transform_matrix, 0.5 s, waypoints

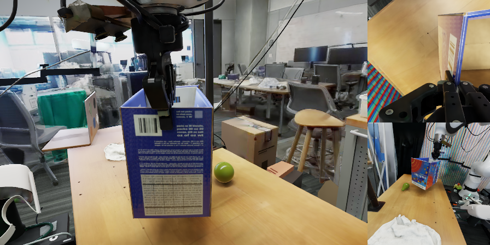R 437 -58 285, 2 0 -100, 52 85 1, 3. Camera 329 -391 393, 37 88 -30, 91 -41 -5
matrix: -0.851 0.525 0.019 0.437 0.525 0.851 0.003 -0.058 -0.015 0.013 -1.000 0.285; gripper: 0.003

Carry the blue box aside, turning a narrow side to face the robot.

matrix: -0.535 0.845 0.000 0.409 0.845 0.535 -0.002 -0.088 -0.002 -0.001 -1.000 0.290; gripper: 0.000
